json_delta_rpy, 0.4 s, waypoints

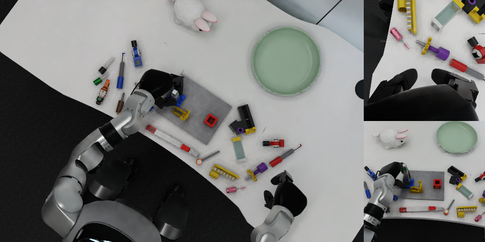R 288 -282 69, 1 34 -94, 100 -2 1, 21, tips -10 61 133, -11 91 131, -47 33 64. L 379 73 44, -3 -57 -82, 100 -5 0, 15, tips 4 70 123, 6 91 129, 44 39 55. Camera 242 -26 1392, 6 4 -100, 50 -87 0

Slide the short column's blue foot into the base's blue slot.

{"right": {"position": {"x": 0.1, "y": 0.0, "z": 0.0}, "rotation": {"roll": 0.0, "pitch": -0.1, "yaw": 0.0}, "grip": 0.19, "thumb": {"thumb_x": 0.0, "thumb_y": -0.1, "thumb_z": 0.0}, "index": {"index_x": 0.0, "index_y": 0.1, "index_z": 0.0}}, "left": {"position": {"x": 0.1, "y": 0.4, "z": -0.1}, "grip": 0.34, "thumb": {"thumb_x": 1.1, "thumb_y": -4.2, "thumb_z": 1.2}, "index": {"index_x": 1.2, "index_y": 4.7, "index_z": 1.8}}}
